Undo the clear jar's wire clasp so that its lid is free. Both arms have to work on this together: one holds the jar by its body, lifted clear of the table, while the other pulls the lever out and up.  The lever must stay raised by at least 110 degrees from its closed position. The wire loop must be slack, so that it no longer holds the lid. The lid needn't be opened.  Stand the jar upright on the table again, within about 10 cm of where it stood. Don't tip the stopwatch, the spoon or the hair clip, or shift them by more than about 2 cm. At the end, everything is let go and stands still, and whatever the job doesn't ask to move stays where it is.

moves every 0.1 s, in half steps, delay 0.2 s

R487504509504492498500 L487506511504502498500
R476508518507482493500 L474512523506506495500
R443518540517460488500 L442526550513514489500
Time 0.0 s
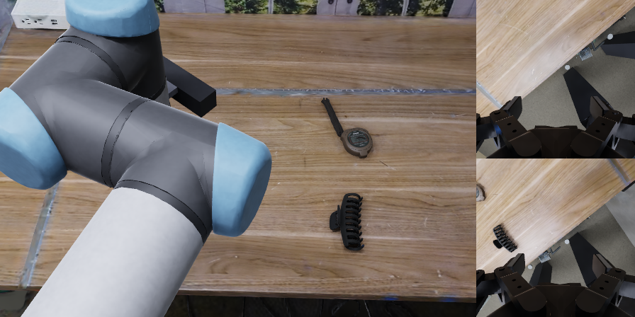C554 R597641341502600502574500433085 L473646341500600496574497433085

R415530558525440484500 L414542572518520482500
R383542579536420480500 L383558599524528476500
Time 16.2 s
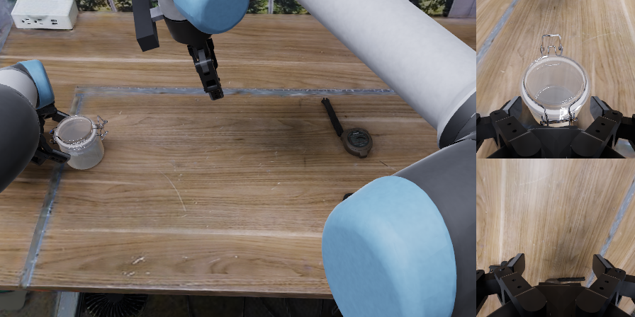C554 R491659405520598504482500598085 L418703408572569507511499401085

L441406492
L457422494
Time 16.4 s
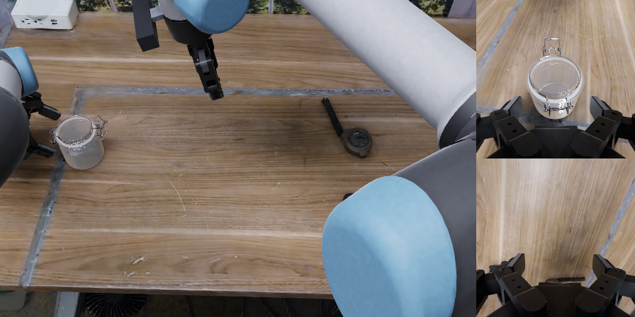C554 R491659405520598504482500598085 L413697407572569507511499401085

L474446496
L486462497
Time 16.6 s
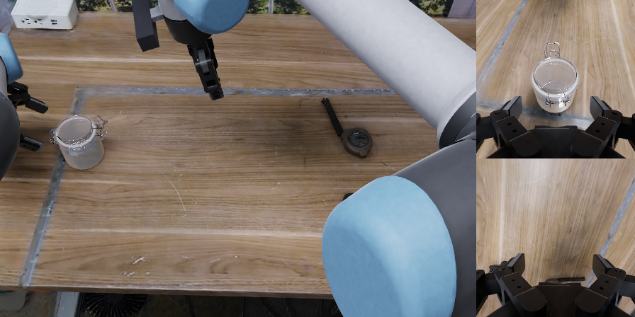C554 R491659405520598504482500598085 L409691406572569507511499401085

L492476499
L496482498
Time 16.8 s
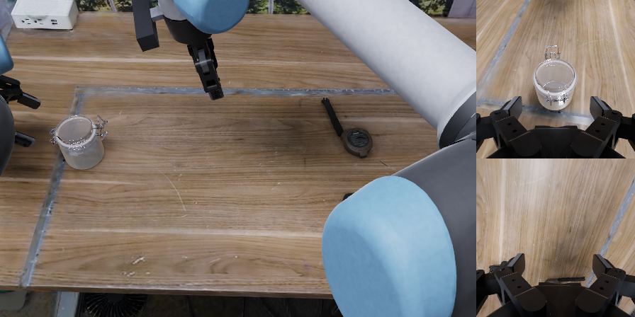C554 R491659405520598504482500598085 L407689406572569507511499401085

L498486498
L500488500
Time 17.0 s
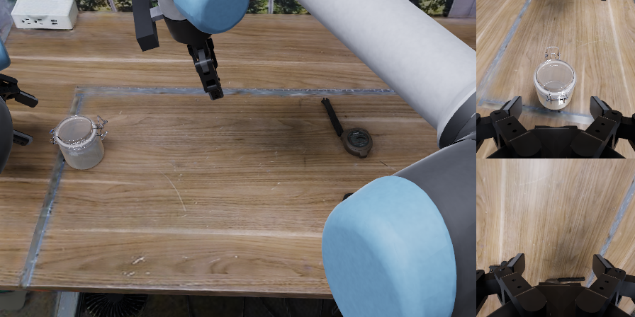C554 R491659405520598504482500598085 L407688406572569507511499401085

L500488500
L502492500
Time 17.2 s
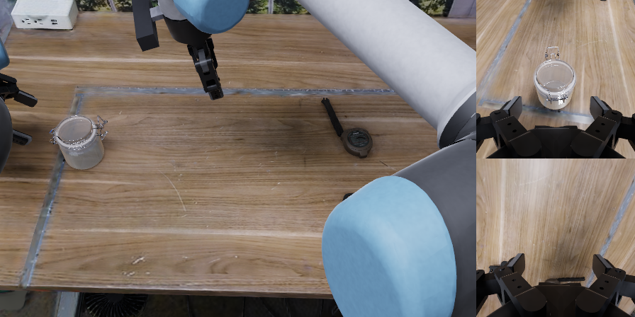C554 R491659405520598504482500598085 L407687406572569507511499401085

L502494500
hold
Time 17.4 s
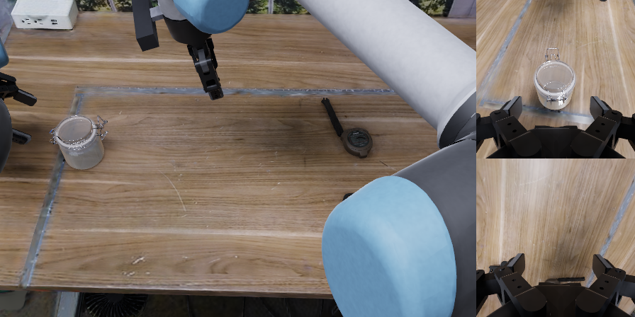C554 R491659405520598504482500598085 L407686406572569507511499401085

hold
hold
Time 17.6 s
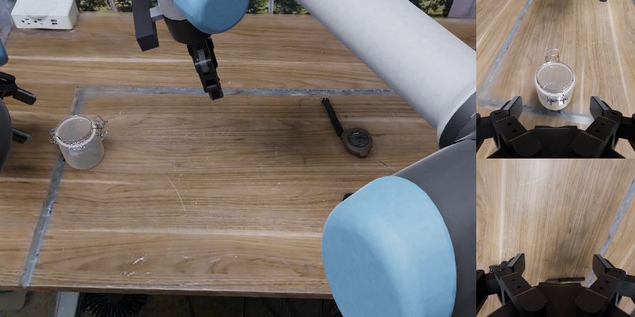C554 R491659405520598504482500598085 L407686406572569507511499401085

L502504500
L500504500
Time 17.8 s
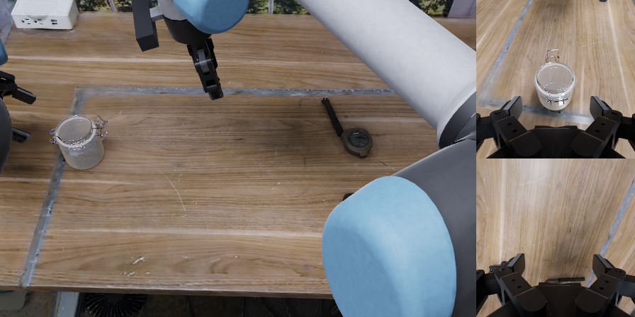C554 R491659405520598504482500598085 L407686406572569507511499401085

L500504500
L500504500
L500504500
L500504500
L500504500
L500504500
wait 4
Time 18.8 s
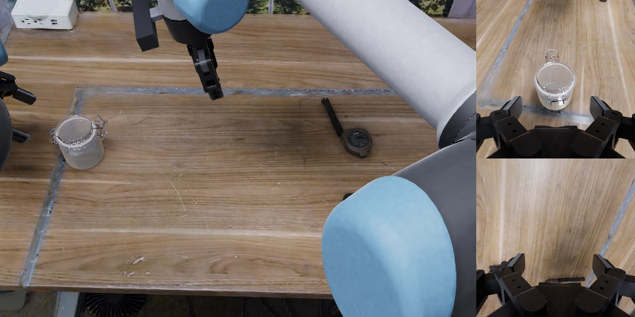C554 R491659405520598504482500598085 L407686406572569507511499401085

hold
hold
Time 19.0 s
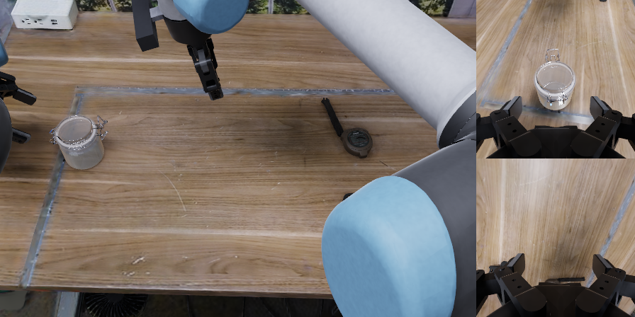C554 R491659405520598504482500598085 L407686406572569507511499401085

hold
hold
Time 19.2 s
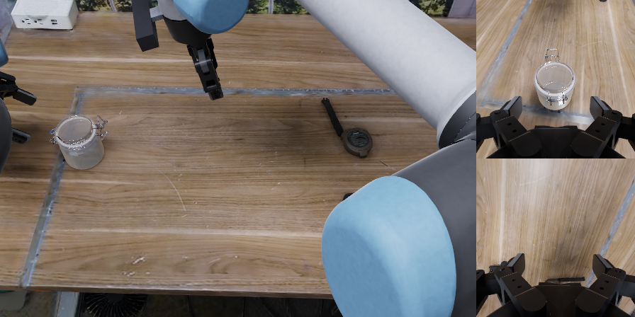C554 R491659405520598504482500598085 L407686406572569507511499401085

hold
hold
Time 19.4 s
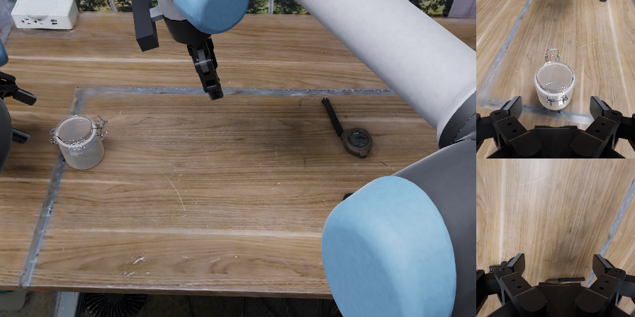C554 R491659405520598504482500598085 L407686406572569507511499401085

hold
hold
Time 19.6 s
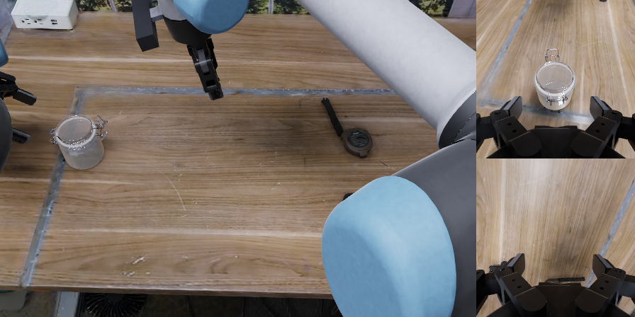C554 R491659405520598504482500598085 L407686406572569507511499401085

hold
hold
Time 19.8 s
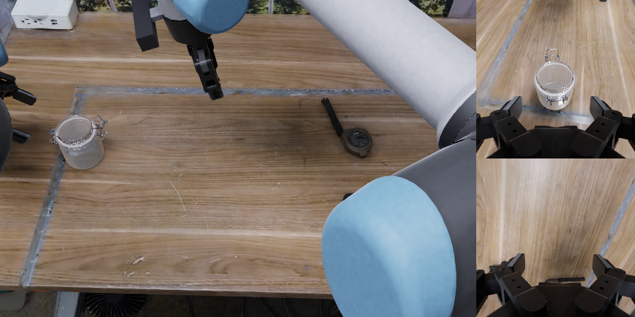C554 R491659405520598504482500598085 L407686406572569507511499401085

hold
hold
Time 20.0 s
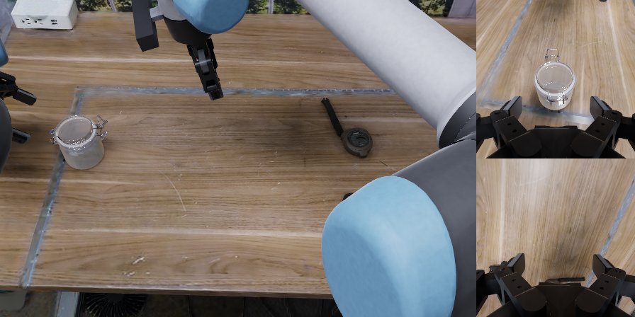C554 R491659405520598504482500598085 L407686406572569507511499401085

done
